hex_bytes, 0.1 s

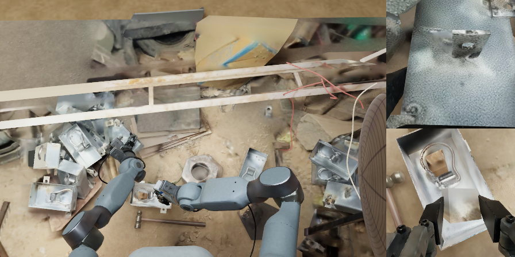R -119 1448 302, -44 87 22, 43 -2 90, 39. L -313 1499 572, -28 67 69, 67 -38 64, 101. Camera 1546, 2 92 39, 100 -2 0

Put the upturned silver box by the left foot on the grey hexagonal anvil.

7F681681F82A8077C8D3F7FB7EF80180F8007F4008
